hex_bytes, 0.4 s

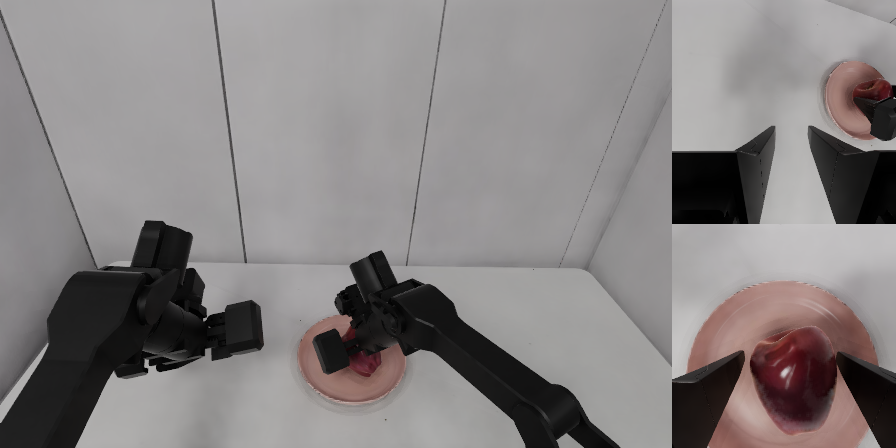R 52 568 487, -26 83 49, 88 0 47, 86. L -165 462 380, 15 85 50, 97 -23 9, 30. Camera 617, 2 54 84, 100 -3 0

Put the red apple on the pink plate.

8357F83B37FE7FF803000800800800800800800A56
